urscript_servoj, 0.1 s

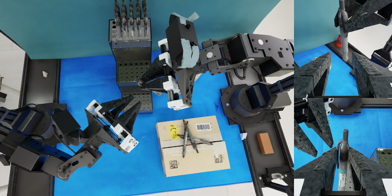R joints 2 -10 -7 -4 47 3, -4 10 424, 0 86 -51, 100 0 -1, 12. L joints -33 -6 19 94 74 -124, -38 41 392, 66 -75 0, -71 -62 34, 25. Camera -146 18 779, 29 -3 -96, -11 -99 0
servoj([0.0425, -0.1789, -0.1247, -0.0708, 0.8132, 0.0581]) # right
rq_move(198) # right
servoj([-0.5736, -0.1041, 0.3280, 1.6404, 1.2905, -2.1597]) # left
rq_move(140) # left

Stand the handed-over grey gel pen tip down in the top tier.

servoj([0.0401, -0.1574, -0.1664, -0.0642, 0.8108, 0.0500]) # right
rq_move(255) # right
servoj([-0.5244, -0.0685, 0.2877, 1.6772, 1.2560, -2.1778]) # left
rq_move(135) # left
